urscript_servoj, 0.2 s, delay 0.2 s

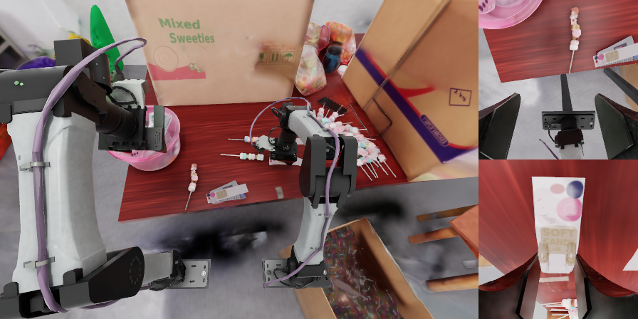R joints 1 123 96 -64 0 -84, 402 -217 48, -1 0 -100, 100 -8 -1, 37. L joints 10 85 110 -87 5 10, 274 230 314, 47 -1 -88, -2 -100 0, 87. Camera 0 0 700, 52 -2 -85, -1 -100 1
servoj([0.0256, 2.1398, 1.6784, -1.1246, 0.0001, -1.4729]) # right
rq_move(147) # right
servoj([0.1791, 1.4834, 1.9218, -1.5224, 0.0933, 0.1716]) # left
rq_move(0) # left

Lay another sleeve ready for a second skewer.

servoj([0.0116, 2.2175, 1.7176, -1.0769, 0.0057, -1.4981]) # right
rq_move(155) # right
